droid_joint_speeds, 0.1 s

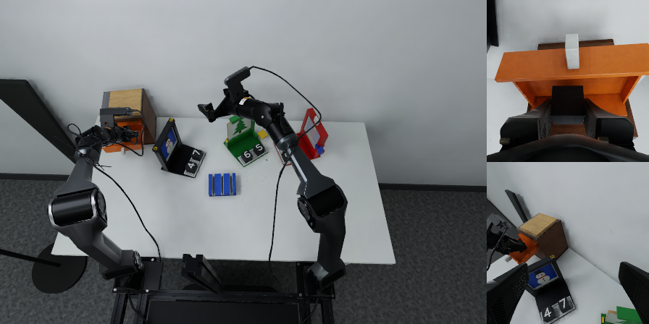R joints 30 112 -112 33 36 -30, 467 51 342, 55 72 -43, 74 -66 -15, 100. L joints 17 97 -70 -23 29 28, 448 390 169, 63 4 -78, -7 100 0, 33. Camera -98 -50 1001, 47 1 -88, 3 -100 1

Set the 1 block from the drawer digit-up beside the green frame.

[0.00, 0.00, 0.00, 0.00, 0.00, 0.00, 0.00, -0.06, -0.14, -0.54, -0.44, 0.67, -0.50, 1.00]
